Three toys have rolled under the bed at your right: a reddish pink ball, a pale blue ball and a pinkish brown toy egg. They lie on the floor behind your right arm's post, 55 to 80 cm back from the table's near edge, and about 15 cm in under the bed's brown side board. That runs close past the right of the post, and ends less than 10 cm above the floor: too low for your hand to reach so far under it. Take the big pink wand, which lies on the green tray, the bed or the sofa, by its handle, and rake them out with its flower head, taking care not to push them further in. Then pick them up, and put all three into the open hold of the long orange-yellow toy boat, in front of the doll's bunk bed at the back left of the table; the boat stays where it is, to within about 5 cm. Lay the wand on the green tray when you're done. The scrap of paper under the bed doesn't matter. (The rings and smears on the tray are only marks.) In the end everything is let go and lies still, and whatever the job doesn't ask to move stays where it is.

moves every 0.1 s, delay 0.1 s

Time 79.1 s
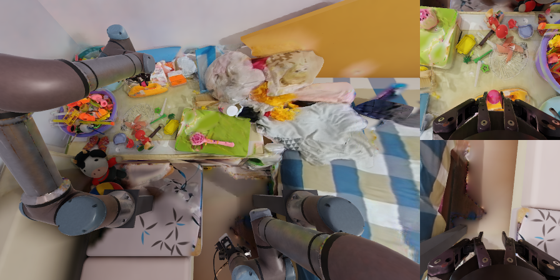C571 R523719184500600500400500492051 L393694409497600497400497496033

L467522551503488497490
L479519531502493498490
L488514517501496499490
L493508509
L496504504
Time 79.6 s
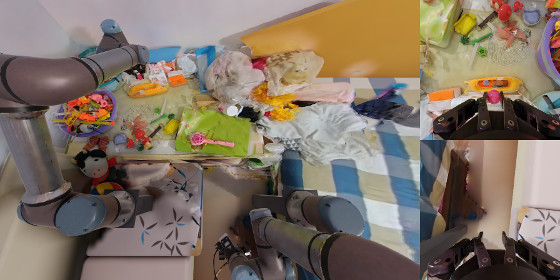C571 R523719184500600500400500492051 L383699424500600500401500485033

L498502502
hold
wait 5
L502510497
L503520495
L504537491
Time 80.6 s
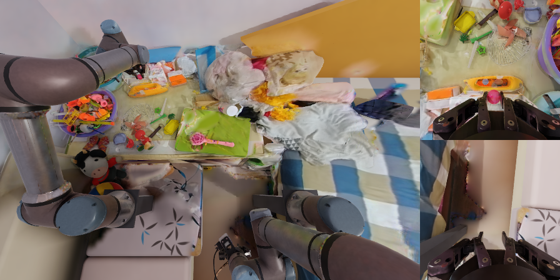C571 R523719184500600500400500492051 L383701425500600500401500484033

L506552489
L506555490
L504555493
L503551495
L502547497
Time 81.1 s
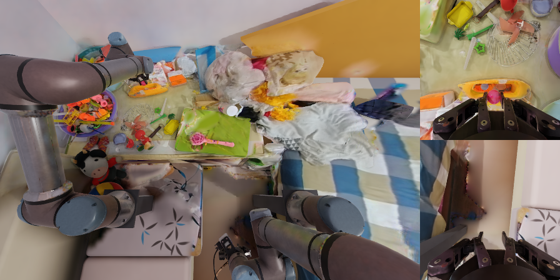C571 R523719184500600500400500492051 L384714422500600500401500484033

L501541498
L501537498
L501526499500500500514
L501517499500500500509
L501509500500500500509
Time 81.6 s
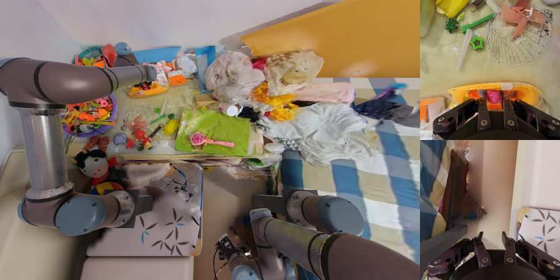C571 R523719184500600500400500492051 L384726422500600500401500484033

L501504500500500500509
L501501500500500500509
hold
hold
hold
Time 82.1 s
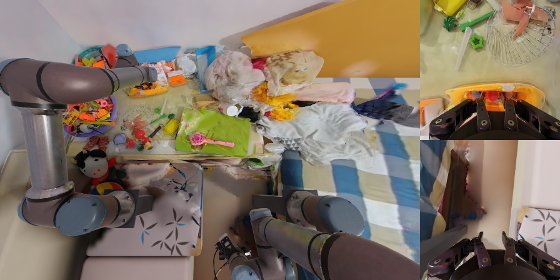C571 R523719184500600500400500492051 L384727422500600500401500484042

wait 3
L500489500
L500479500
L500458500
L499440501
L497430504
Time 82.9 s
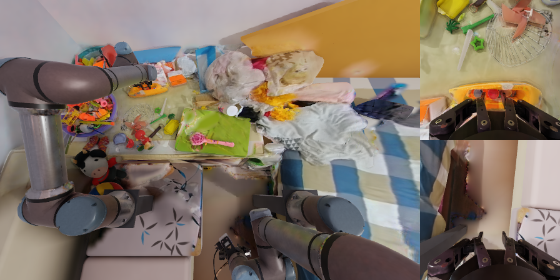C571 R523719184500600500400500492051 L384723422500600500401500484042

L495425508
L494434509
L494444509
L495461507
L497475504
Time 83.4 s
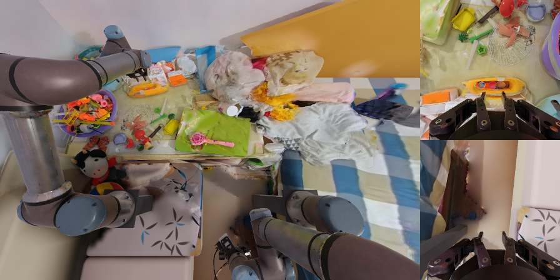C571 R523719184500600500400500492051 L383703424500600500401500484042

L497485503
L498491502
L498495501
L498496501
L499497501
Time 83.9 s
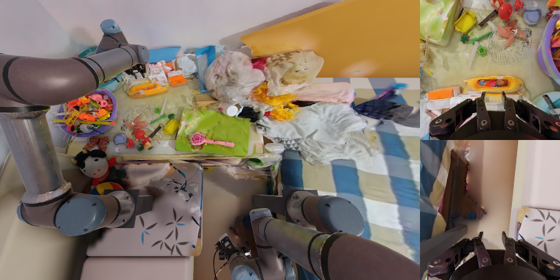C571 R523719184500600500400500492051 L383700424500600500401500484042

L499498500
hold
hold
hold
hold
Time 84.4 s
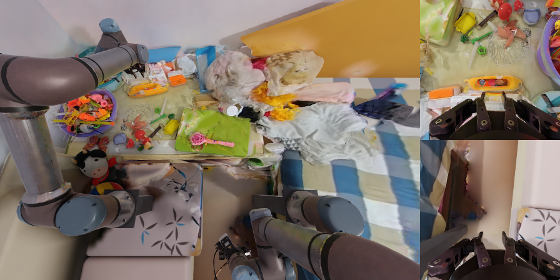C571 R523719184500600500400500492051 L382699425500600500401500484042

hold
hold
hold
hold
hold
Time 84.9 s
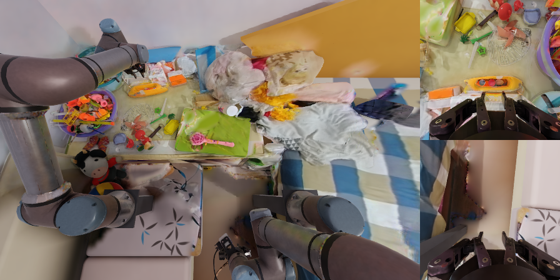C571 R523719184500600500400500492051 L382699424500600500401500484042

hold
hold
hold
hold
hold
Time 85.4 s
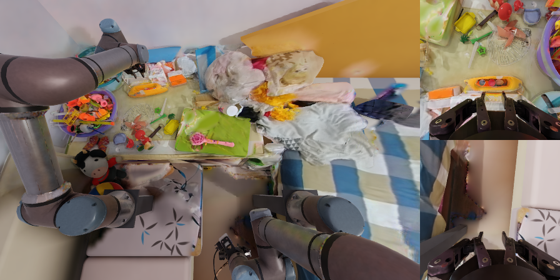C571 R523719184500600500400500492051 L382699424500600500401500484042

done
